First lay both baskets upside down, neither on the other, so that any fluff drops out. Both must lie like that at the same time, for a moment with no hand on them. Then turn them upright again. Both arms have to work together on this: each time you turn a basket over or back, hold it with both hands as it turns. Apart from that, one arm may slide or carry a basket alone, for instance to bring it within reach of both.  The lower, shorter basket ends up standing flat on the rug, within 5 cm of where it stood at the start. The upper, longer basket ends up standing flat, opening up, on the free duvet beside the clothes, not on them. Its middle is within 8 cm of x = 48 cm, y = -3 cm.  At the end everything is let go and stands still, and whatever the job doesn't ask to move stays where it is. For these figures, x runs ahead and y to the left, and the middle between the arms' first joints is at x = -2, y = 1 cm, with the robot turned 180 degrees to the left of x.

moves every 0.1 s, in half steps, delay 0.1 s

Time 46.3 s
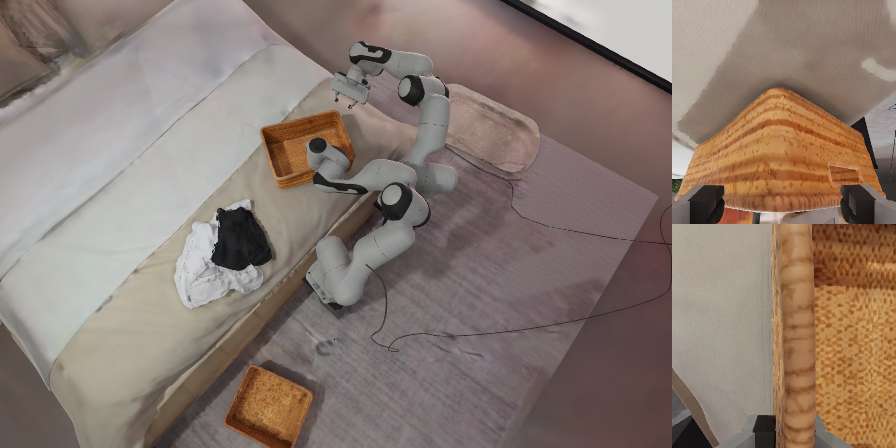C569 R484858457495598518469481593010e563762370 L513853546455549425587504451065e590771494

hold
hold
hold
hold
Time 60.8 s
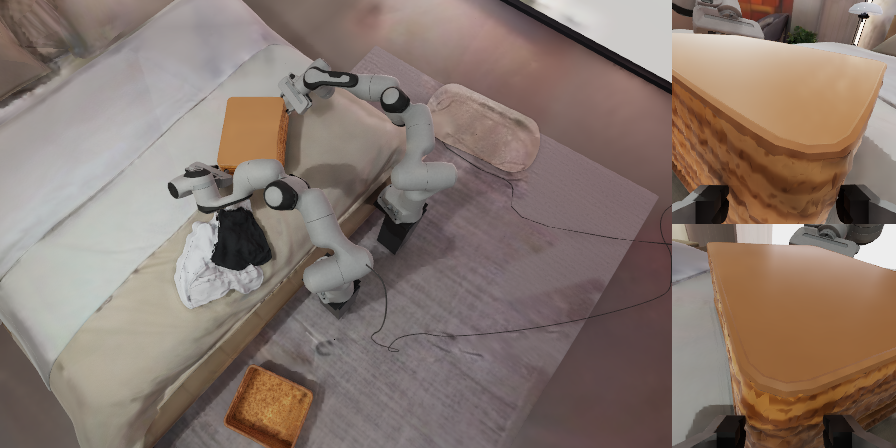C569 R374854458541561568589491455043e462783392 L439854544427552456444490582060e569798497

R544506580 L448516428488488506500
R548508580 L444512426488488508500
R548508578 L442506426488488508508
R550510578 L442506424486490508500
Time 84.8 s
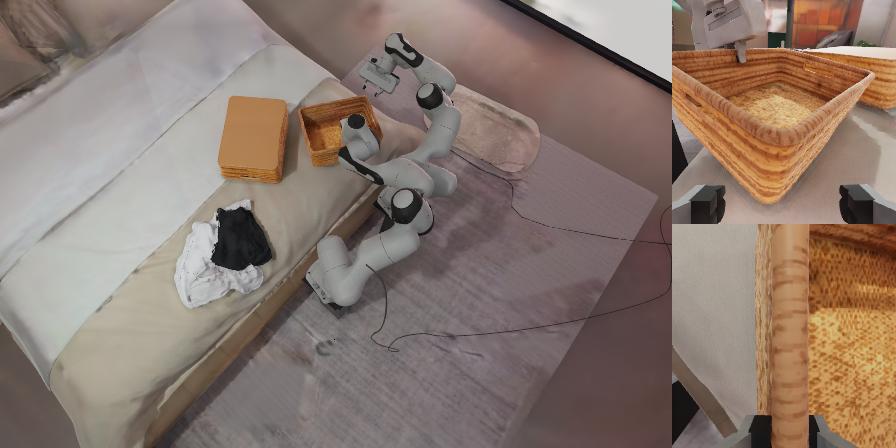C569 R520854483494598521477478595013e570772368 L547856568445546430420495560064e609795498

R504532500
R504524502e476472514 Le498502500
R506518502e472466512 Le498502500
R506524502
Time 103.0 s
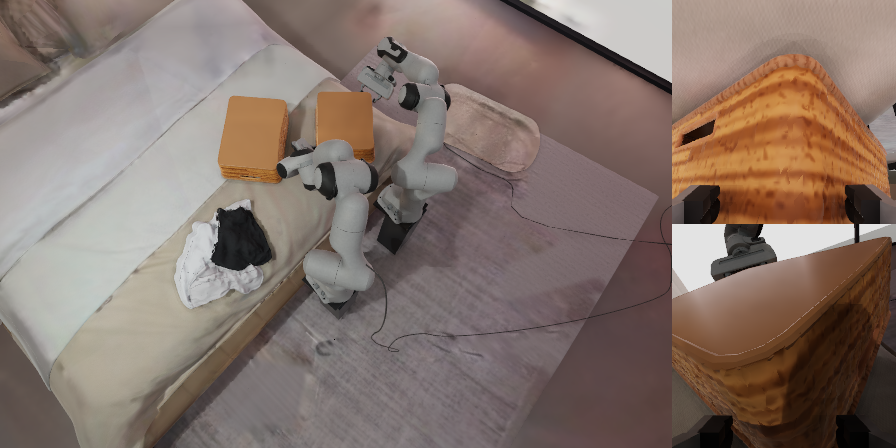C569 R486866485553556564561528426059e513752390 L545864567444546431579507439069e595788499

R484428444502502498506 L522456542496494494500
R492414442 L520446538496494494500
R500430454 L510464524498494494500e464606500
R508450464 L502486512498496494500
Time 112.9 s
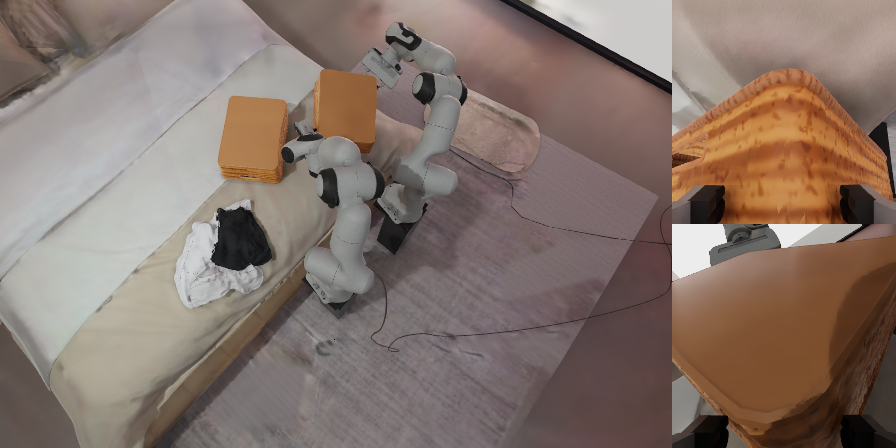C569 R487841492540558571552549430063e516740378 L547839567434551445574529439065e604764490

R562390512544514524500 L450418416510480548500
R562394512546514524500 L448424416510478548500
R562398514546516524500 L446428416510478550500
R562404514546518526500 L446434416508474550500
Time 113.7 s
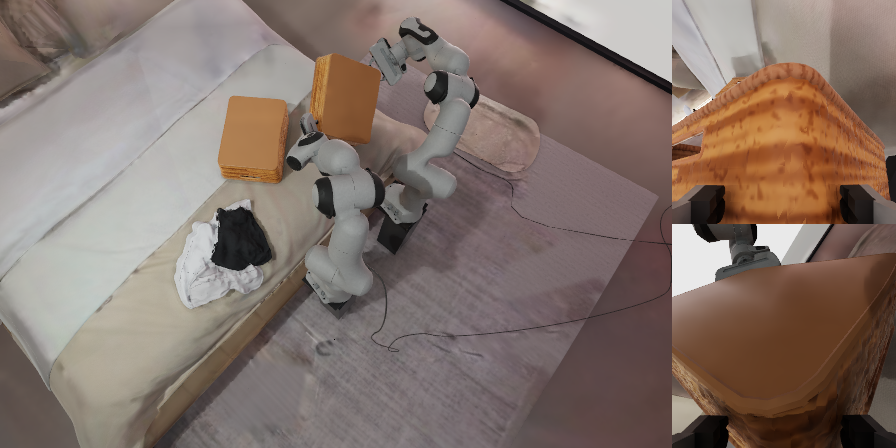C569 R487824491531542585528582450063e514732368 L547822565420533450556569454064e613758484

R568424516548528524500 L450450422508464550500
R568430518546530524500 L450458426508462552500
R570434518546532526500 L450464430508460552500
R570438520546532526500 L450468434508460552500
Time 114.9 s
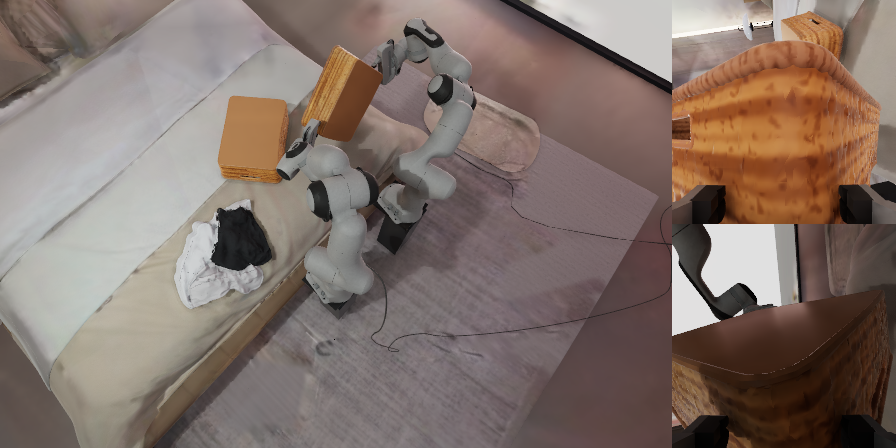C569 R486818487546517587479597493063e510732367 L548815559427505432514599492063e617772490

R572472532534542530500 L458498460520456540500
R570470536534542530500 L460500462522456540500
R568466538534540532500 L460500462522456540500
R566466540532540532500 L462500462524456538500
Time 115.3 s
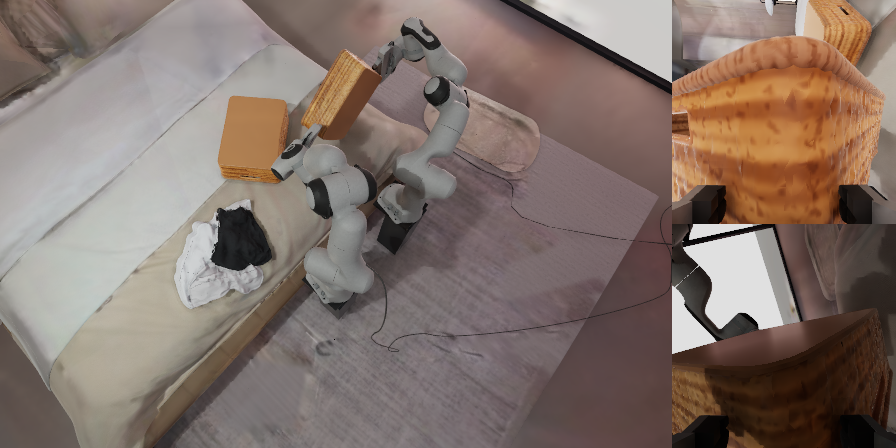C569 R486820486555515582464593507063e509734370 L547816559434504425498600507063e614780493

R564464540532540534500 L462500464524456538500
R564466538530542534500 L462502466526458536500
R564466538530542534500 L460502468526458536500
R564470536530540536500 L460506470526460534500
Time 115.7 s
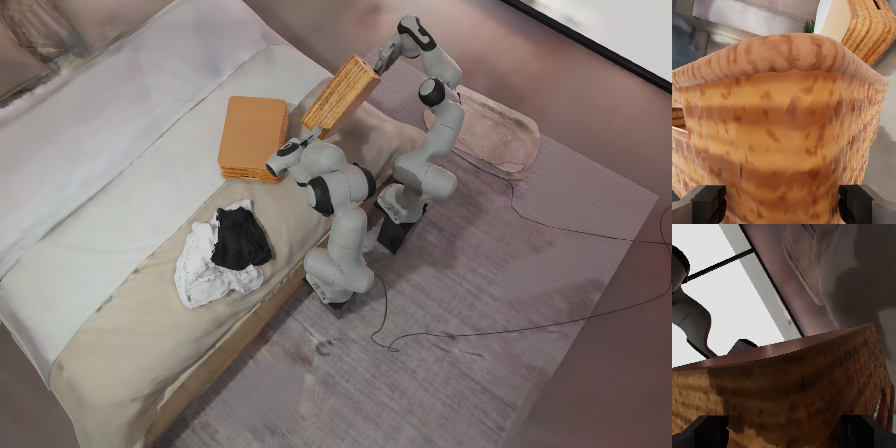C569 R485821486562519576450584520063e509735373 L547817558443507418481596521063e610786496

R562472536530538536500 L460510472526462534500
R562478536528538536500 L460516472526464532500
R562482536528538538500 L460520474528464532500
R562488536526536538500 L460524474528466532500
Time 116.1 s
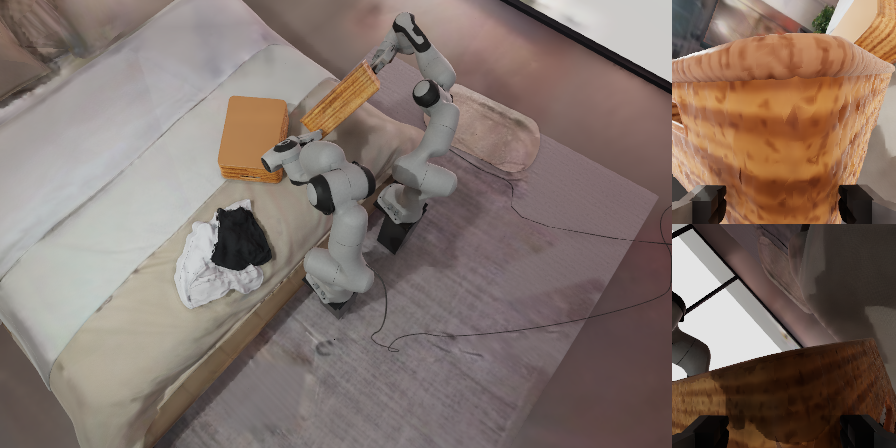C569 R484823485566526570438571533063e509737375 L547819558452515414465587535063e605789498

R562492534526536538500 L458526476528468532500
R562500534526534540500 L458530476528470532500
R562504534526532542508e514508508 L458532476528474532500
R560512536524528542500e516508508 L454536476528476534500
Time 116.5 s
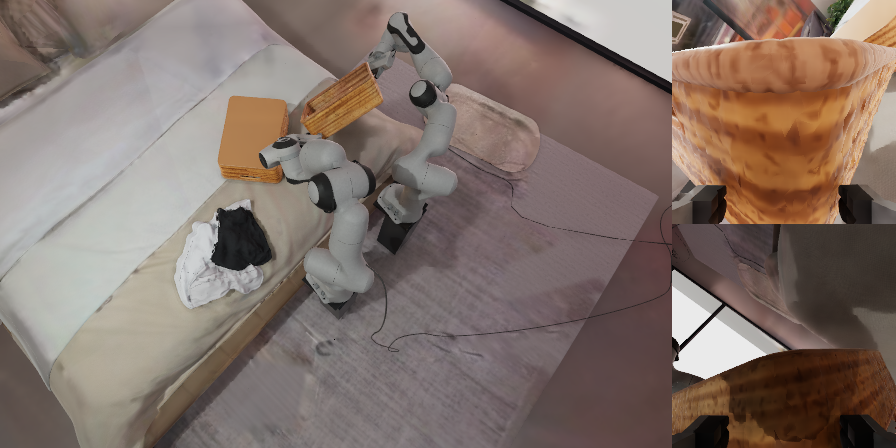C569 R483826485568534565429554545062e510738377 L547824558458525413450574545063e602790499

R556518536524526544508 L452540474528478534500
R554526534524524544500 L452546470528480534500
R554532534524522544500 L454550466528482534500
R554540534524522544495 L454556464530484534500
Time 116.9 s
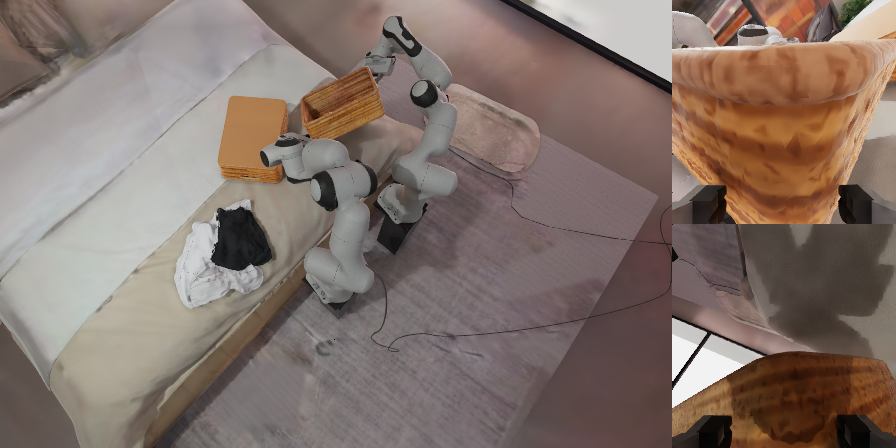C569 R481833484564544563423534554059e512740379 L545832559459535416437556554063e603790499

R554548532526520544495 L456560460530484532500
R554556532528518542495 L454564458530486532500
R554564532528516540495 L452564456528486534500
R554572530530514540495 L448566454528488536500
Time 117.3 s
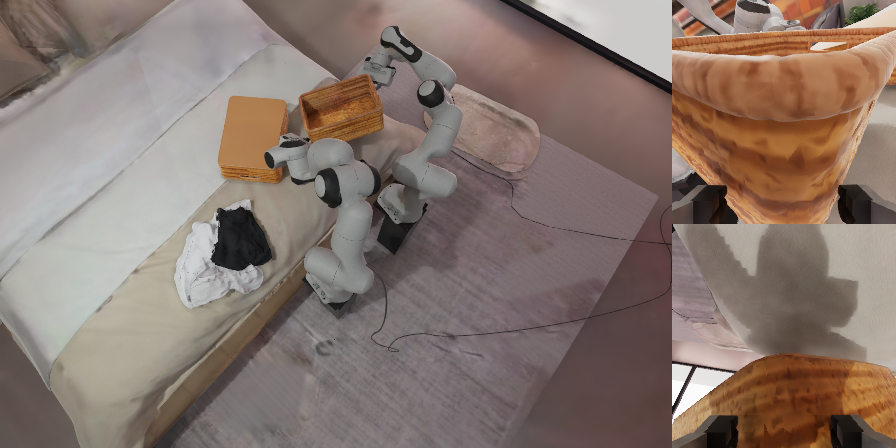C569 R480843484556553564421511560049e515743382 L544845560456544422428535560062e609790497

R554578528530512538500 L446568452526488538500
R554552528524512528500 L446542450514488530500
R554554528522510526500 L446542448512490532500
R552550532524510526500 L444540450512488532500
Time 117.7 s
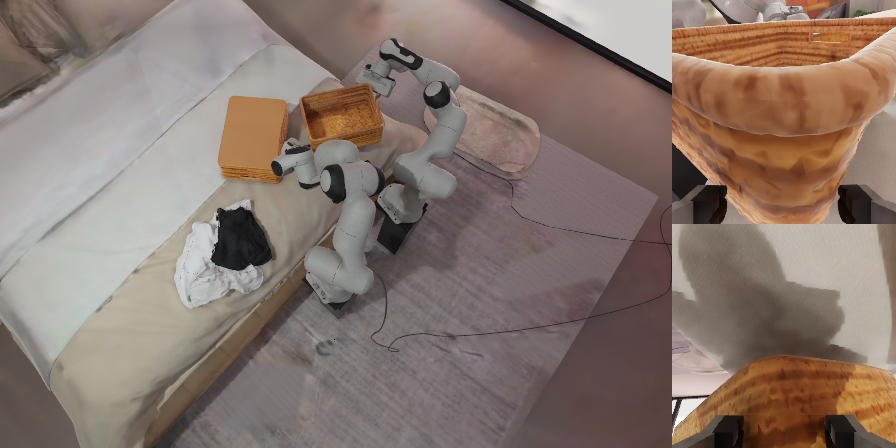C569 R479856484547557567422491562045e519749387 L544859560451550428424516563062e615791496

R554536536522510520500e510522516 L444528450508488528500
R556538536520510516500e508522516 L446526450504488526500
R556532536520510512500 L444520450502488526500
R554520540518510508500 L444510450500490524500
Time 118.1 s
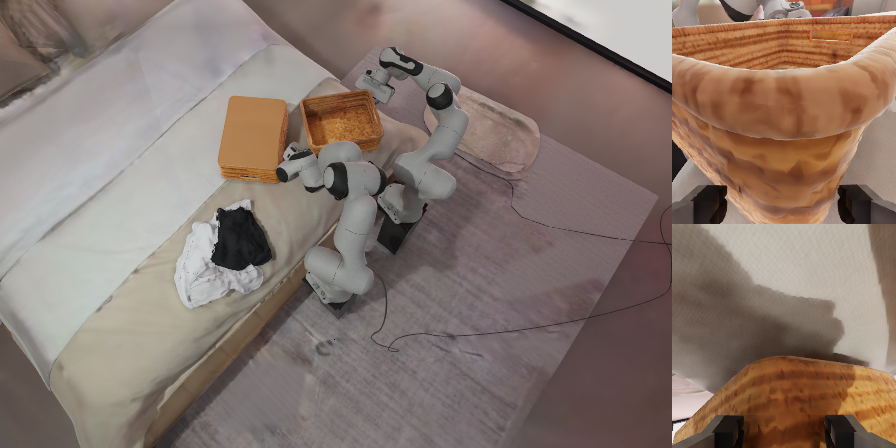C569 R479865483541558571424478562045e521753390 L543868559448552432423504563062e618794495

R554514540516510506500 L444506448498490520500
R554510542514510502500 L446502450496490516500
R556500546514510500500 L446492452494490514500
R558498548512510498500 L446492452494490512500
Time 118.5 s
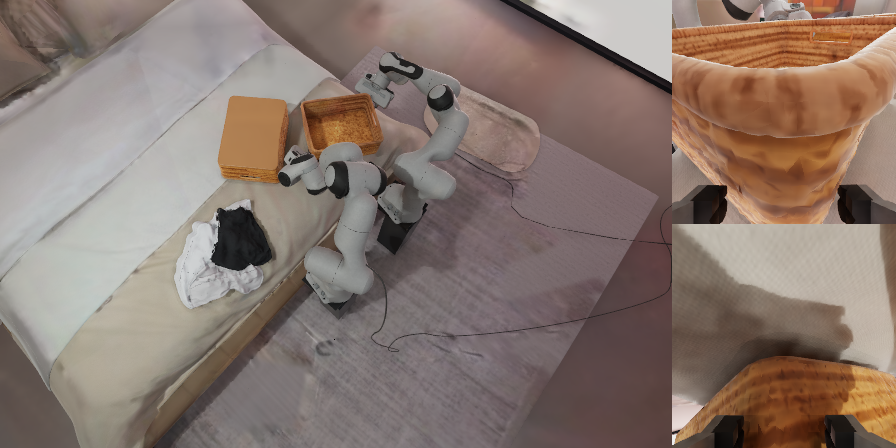C569 R479871482538558572425474561045e522756392 L542873559445551434422499563062e619797495

R558498550512510498500 L448494452492490512500
R558496550512510498500 L448496452492490512500
R558500550512510496500 L448502452494490512500e498512502
R560502548512510496500 L448508452494490512500e496514502
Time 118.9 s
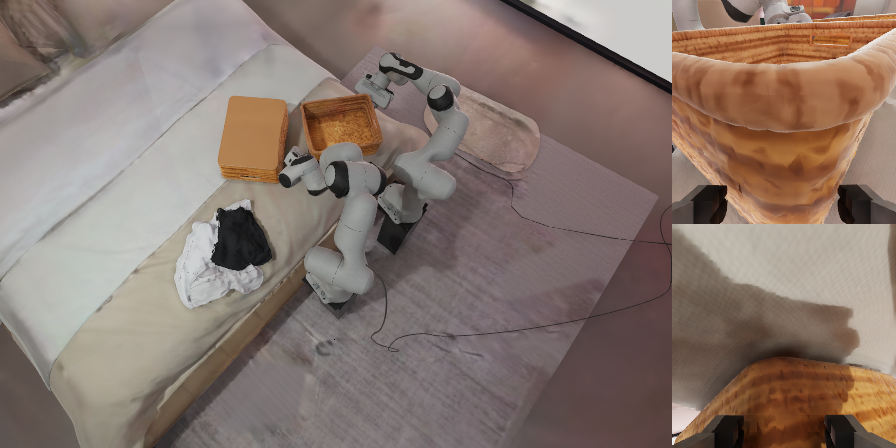C569 R478873482538558572426473561045e522757393 L542873558445551434422498563062e619797495

R560502548512510496500 L446510452492490512500
R562504548510510496500 L446512450492492510508
R560506546510510496500 L446514450492492510500
R560506546510510496500 L446514450492492510500
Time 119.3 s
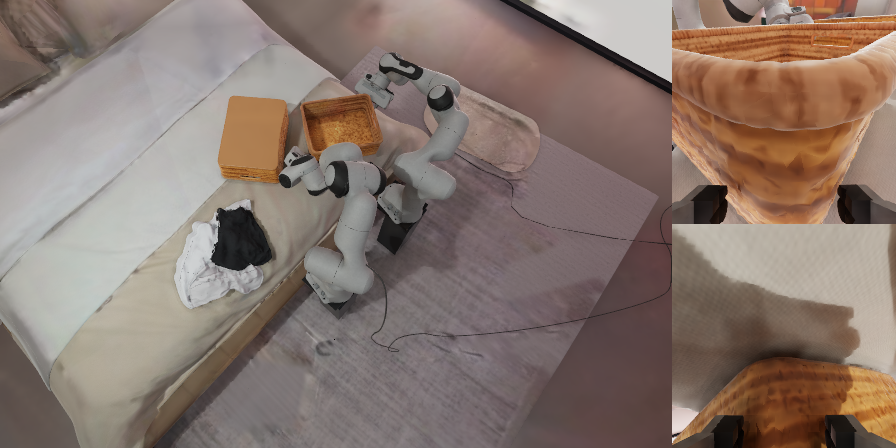C569 R478873482537558573426472561046e522758393 L542873558445551434422497562062e619797495

R560506546510510496500 L446514450492492510500
R560506544510510496500 L444514448492492510500
R560506544508510496500 L444514448492492510500
R560506544508510496500 L444514448492492510500
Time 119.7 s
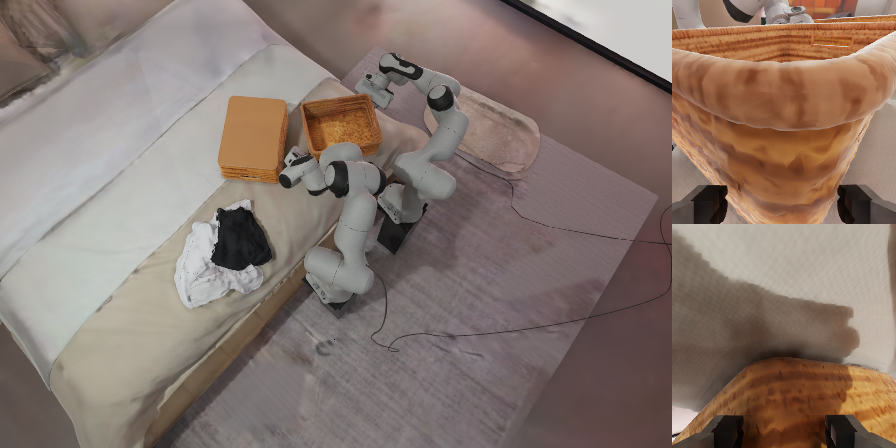C569 R478873482537557573426472560046e522758393 L542873558445551434422497562062e619798495

R560506544508510496500 L444514448492492510500
R560506544508510496500 L444514448492492510500
R560506544508510496500 L444514448492492510500
R560506544508510496500 L444514448492492510500
R560506544508510496500 L444514448492492510500
R560506544508510496500 L444514448492492510500
R560506544508510496500 L444514448492492510500
R540506518508510496500 L464514474492492510500
R518506490508510496500 L486514502492492510500
R508502476508510496500 L496510516492492510514
R496500460506508496500 L508506530492492508500
R490484448504506498520 L520482544492496508500
R486466440504504498520 L532456552494500506495
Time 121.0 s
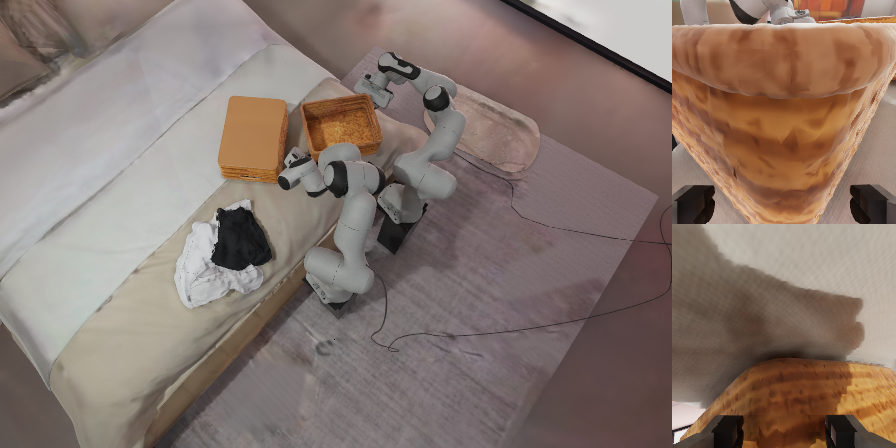C569 R478873481540555573427471562051e521757393 L542874560447550431420497559076e615800497

R490438436504504500511 L536428554496502506495e458504510
R498418432 L534408550496500506496e462492510
R504420452498504502500 L524428534
R512432470494504506500e480426438 L514452520
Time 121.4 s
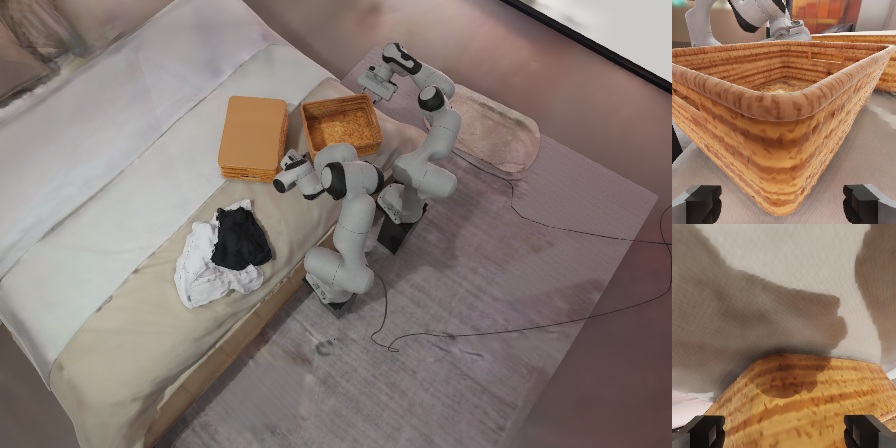C569 R475867475541555573427471562067e519752389 L547866567446547431420496560066e610801498

R510424502478506518500e494436440 L506476508
R508412530464508528500 L504490500
R506390554454512538500 L506496498
R504376570450512544500 L506498500
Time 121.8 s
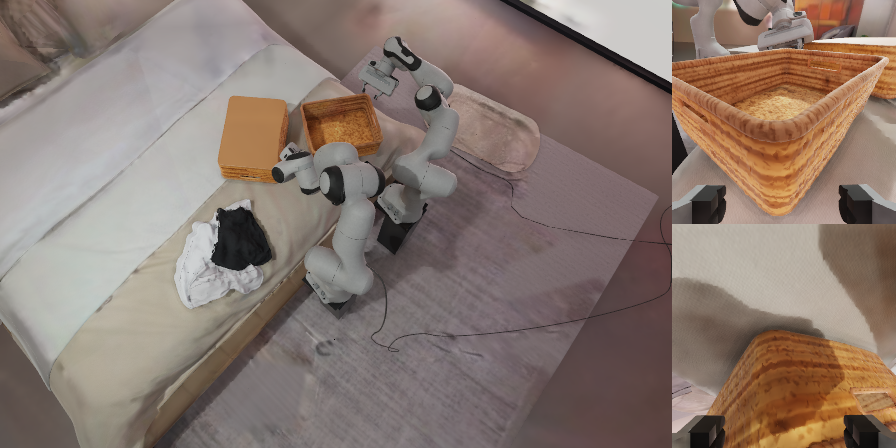C569 R476857476539566564433473569067e519745383 L547862569447547430419497559063e608800499

R526388558448516548500 L504498500
R546406542446522552500
R582436512446528552500
R608460490448532552500
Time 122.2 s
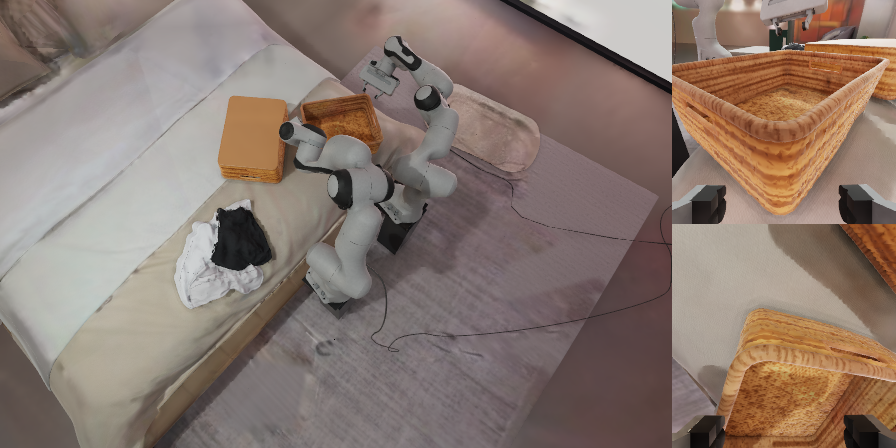C569 R482839485527589538448481583067e526742377 L548861569447547430419497559063e607800499

R618478476450534548500
R616486472450536548500
R582494478462528538500
R548496486472520530500e538520500
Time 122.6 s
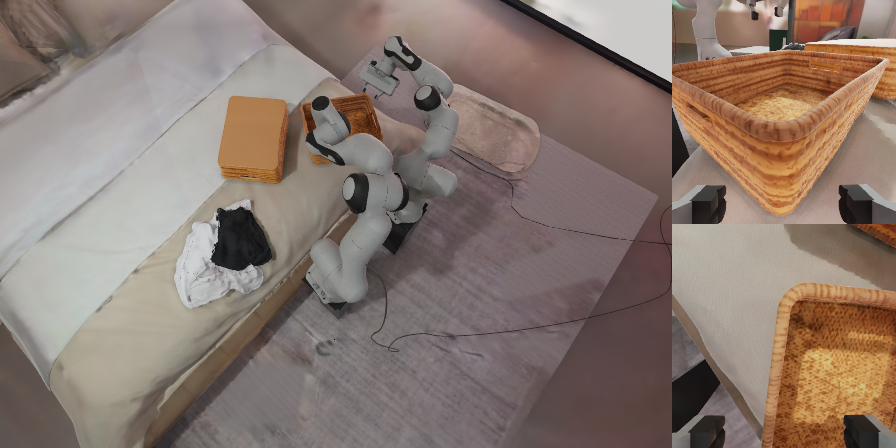C569 R503833482510599510468494595067e537742372 L548861569447547430419497559063e607800499

R510502492482510520500
R486504494490504512500
R478502494494502506500
R480502496
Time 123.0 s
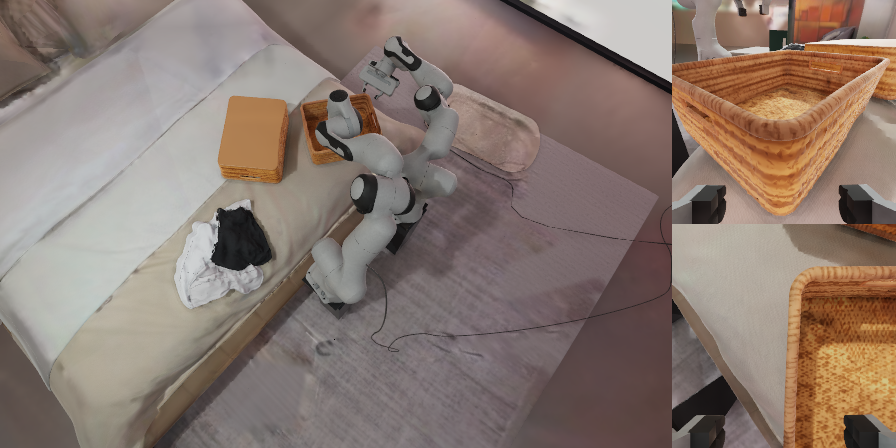C569 R509833481501600502474499597067e542744371 L548862569447547429419497559063e607801499

R484502496
R488504496
R490504498
R494502500
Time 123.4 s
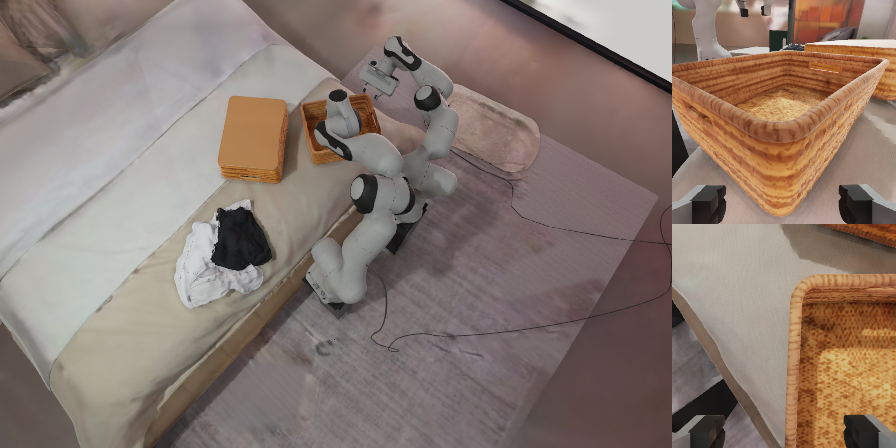C569 R507833481500600500474500597067e542744372 L548861569446547430419496559063e607801499

hold
hold
R504502502
R504502502
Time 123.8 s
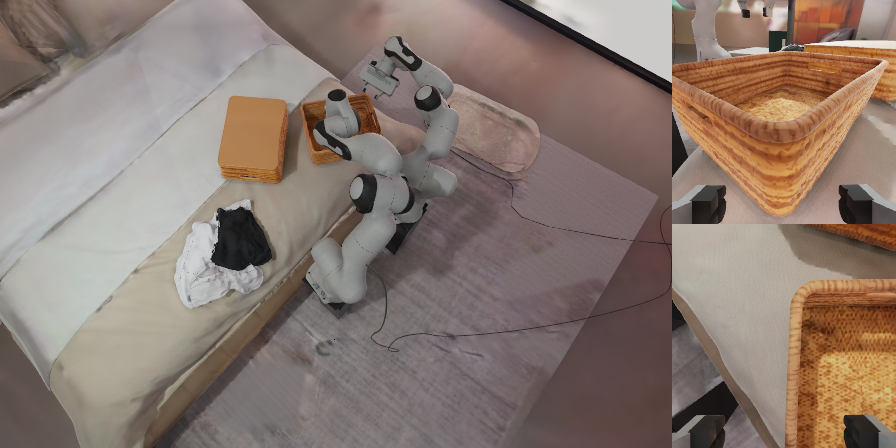C569 R506833480499600500474500597067e541744372 L548861569446546430419496559063e607801499

hold
hold
hold
hold
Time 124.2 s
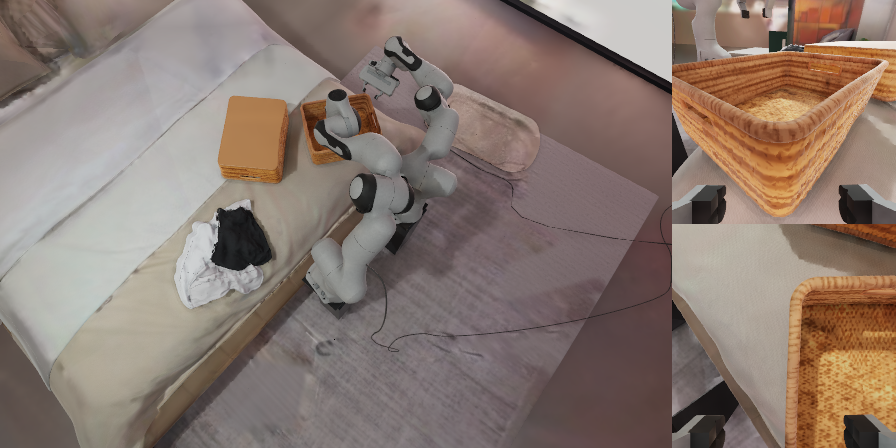C569 R506833481500600500475500597067e541744372 L548861569446546430419496559063e608801499

R508510502
R518522506
R538550514500502500500
R554574524502502500500
R562594532
R564604536506500502500
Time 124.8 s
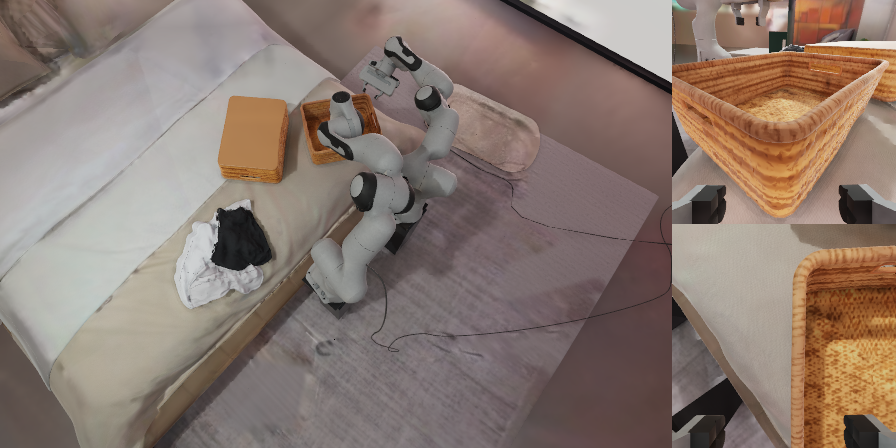C569 R512839481501600498477502597067e542747374 L548861569446546429419496559063e608801499

R546600532506498502500
R528592528506498502500
R510582522506496502500
R498576520506496502500
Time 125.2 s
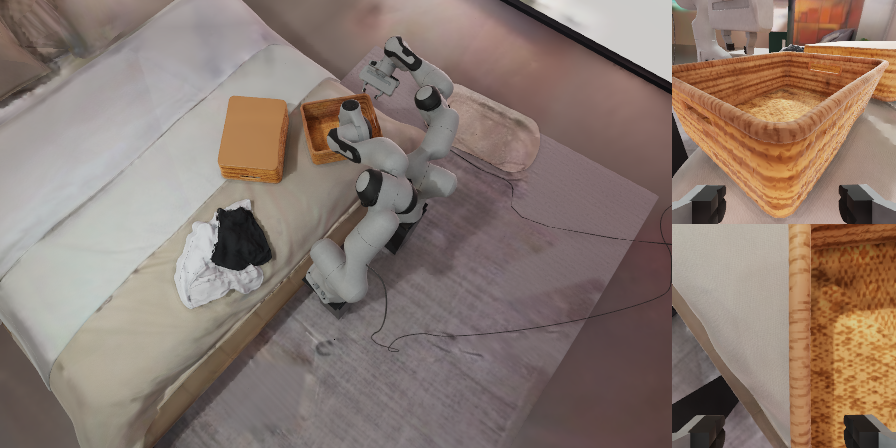C569 R520854484501600498479502598067e546754379 L548861569446546429419496559063e608801499

R496560516506496500489
R496546516506498500489
R498526514506500500500
R498512514508500500500
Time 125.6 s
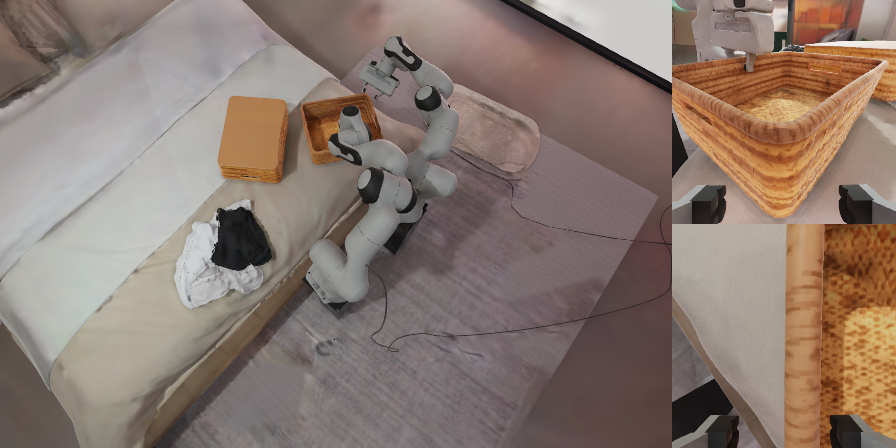C569 R520863484500600497477503597052e548759382 L548861569446546429419496559063e608801499

R500506514508500500500
R500504512508500498500
R498504510508500498500
R498504510506500498500
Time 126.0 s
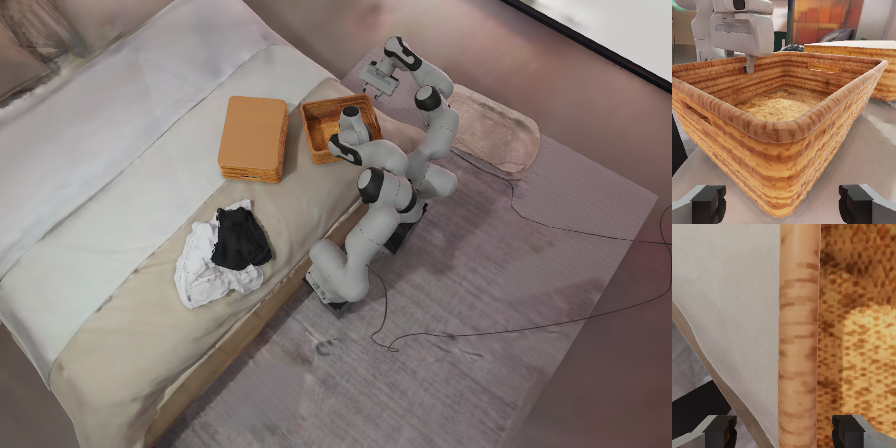C569 R520863485500600498477502597054e548760383 L548861569446546430420496559063e608801499

R498504506504500500460
R498504504504500500460
R498502502502500500462
R500502500500500500484
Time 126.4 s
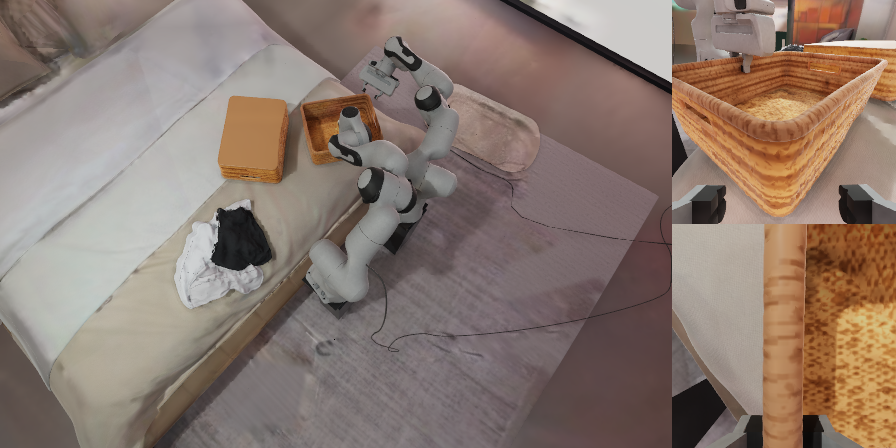C569 R520864486500600500477500597013e548760383 L548861569446546430420496559063e608801499

R500502498500500500491
R500502496500498500491
R500502496500498500491
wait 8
R500496496504500502491
R500492498508500502491
R500480498518500506491
R498468496526500508491
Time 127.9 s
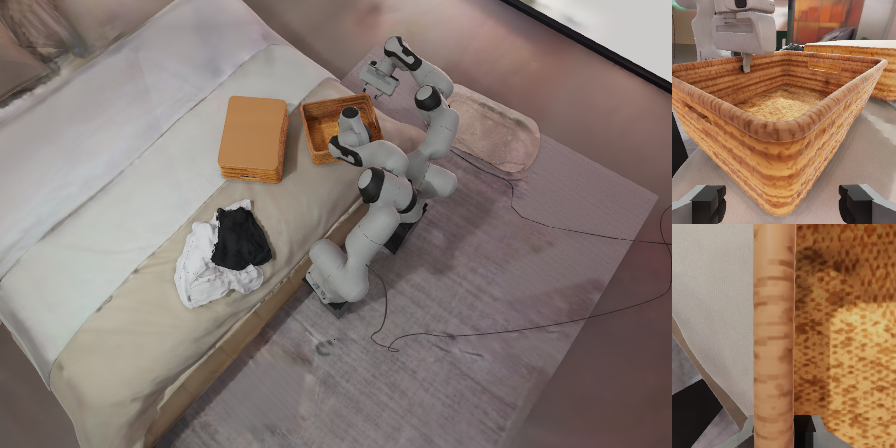C569 R520863487500600503477497597009e548760382 L548861569446546430419496559063e608801499

R498440492530500508492
R498414488530500506493
R492376496524502504492
R486346506518502500491
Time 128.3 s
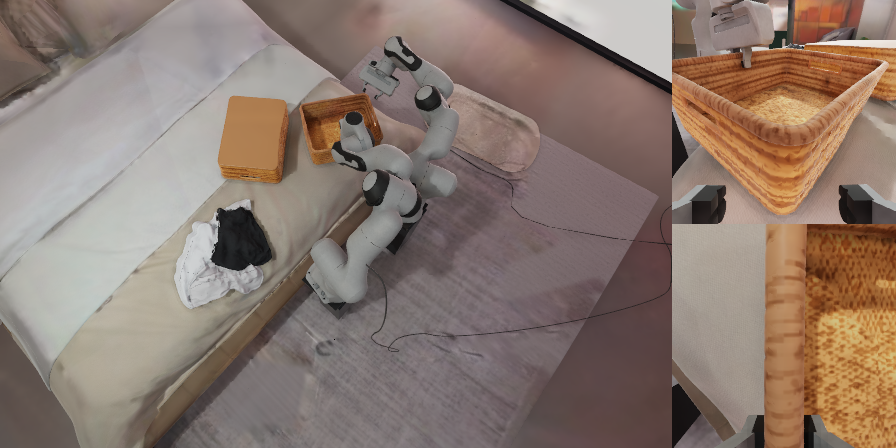C569 R520860488494599516477483596011e551758378 L548861569446546430419496559063e608801499

R472316524512502498490
R460300538506502496488
R450288552504502496488
R446284562502500496488
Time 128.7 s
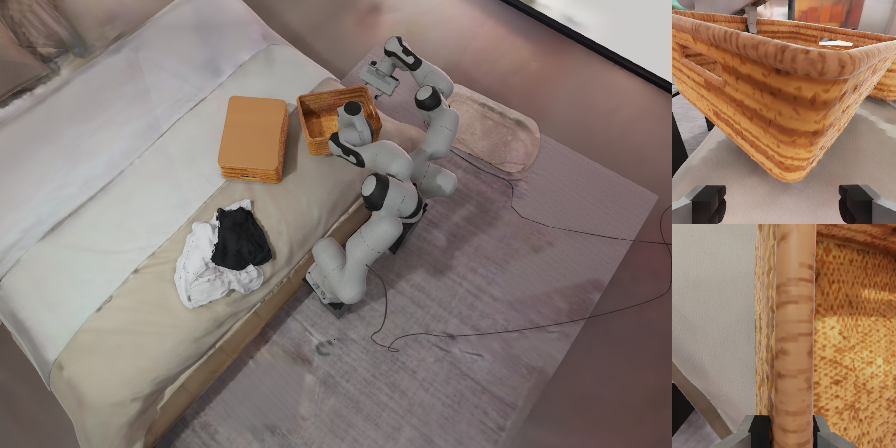C569 R515839492494598521479478595013e549751374 L548861569446546430419496559063e608801499

R448300564
R450316562
R460352550
R468380538
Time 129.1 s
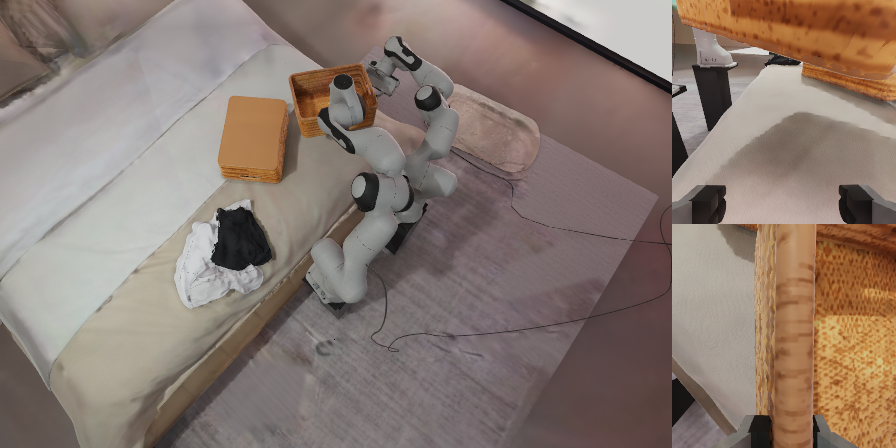C569 R508815500496598522479478595013e542747375 L548861569446546430419496559063e608801499

R480416524
R490440514
R494456508
R494462506
